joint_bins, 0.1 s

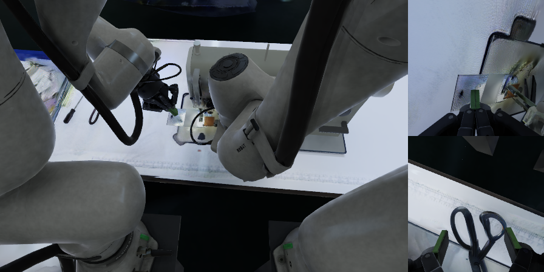R joints 28 -9 10 -172 -17 152 -144, 219 -88 52, -4 -23 -97, -34 92 -21, 81. L joints 6 13 -10 -151 -62 152 43, 392 144 26, 1 -45 -89, 23 -87 44, 0. Camera -105 0 723, 51 6 -86, 6 -100 -3

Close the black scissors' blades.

130 129 125 128 134 129 122 247 128 128 128 128 128 128 128 0
